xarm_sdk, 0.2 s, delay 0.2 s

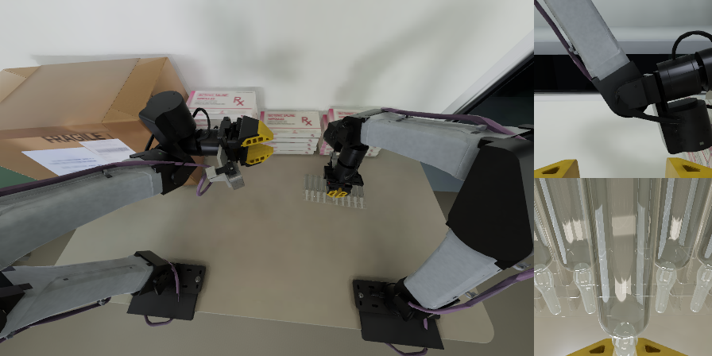R 273 -175 52, -30 2 -95, -8 -100 1, 7. L 275 35 287, 3 -100 -1, -2 1 -100, 39. Camera 51 9 555, 47 7 -88, 8 -100 -4
right.set_servo_cartesian([272.7, -174.9, 52.2, 179.6, 17.6, -5.0])
right.set_gripper_position(63)
left.set_servo_cartesian([275.3, 34.9, 287.4, -90.4, -1.3, -178.4])
left.set_gripper_position(352)

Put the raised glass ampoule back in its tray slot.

right.set_servo_cartesian([270.2, -175.4, 45.7, 179.5, 17.5, -5.0])
right.set_gripper_position(15)
left.set_servo_cartesian([275.3, 34.9, 287.6, -90.4, -1.3, -178.4])
left.set_gripper_position(358)
